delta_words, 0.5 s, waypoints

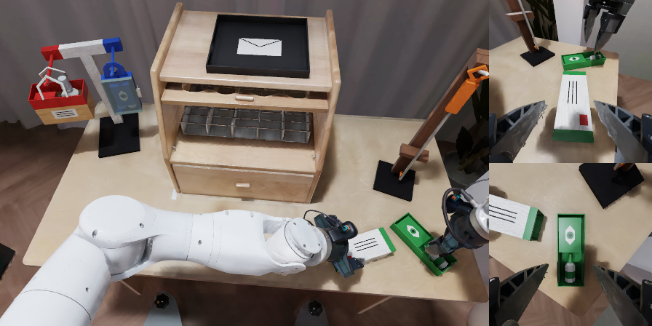R 484 752 270, -8 99 12, 85 0 53, 76. L 263 748 265, 72 65 24, 32 0 -95, 82. Camera 821, 0 83 56, 100 0 0

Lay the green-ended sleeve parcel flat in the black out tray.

R right 0 tipaway 0 open 1 L right 18 down 4 near 6 cw 2 tipright 1 open 1
